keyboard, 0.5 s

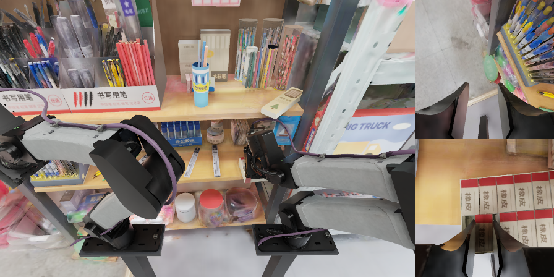R 149 524 480, -6 59 81, 100 -1 8, 21. L -488 394 344, -77 58 27, 34 0 94, 38. Camera 561, -1 63 78, 100 1 0

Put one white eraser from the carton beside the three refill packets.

R> a4 r29 w3 i2 l8 x7 L> x1
